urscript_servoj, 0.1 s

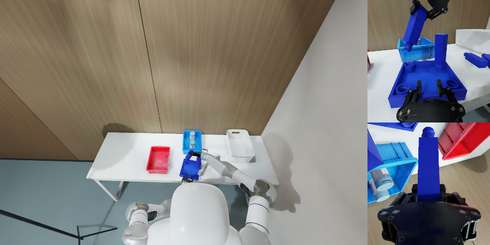R joints 78 24 -95 -61 -67 -18 2, 641 11 185, 56 63 -54, -42 78 47, 31. L joints -39 13 101 -56 -52 -44 47, 512 27 38, 97 -25 -3, -25 -97 1, 34. Camera -64 29 1269, 69 4 -72, 5 -100 -1
servoj([1.3528, 0.4219, -1.6535, -1.0688, -1.1621, -0.3138, 0.0388]) # right
rq_move(145) # right
servoj([-0.6779, 0.2288, 1.7676, -0.9743, -0.8992, -0.7766, 0.8263]) # left
rq_move(131) # left

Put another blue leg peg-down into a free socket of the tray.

servoj([1.4388, 0.2908, -1.8033, -0.9047, -1.4452, -0.3476, -0.2049]) # right
rq_move(255) # right
servoj([-0.6645, 0.2330, 1.7740, -0.9733, -0.9122, -0.7511, 0.8287]) # left
rq_move(133) # left
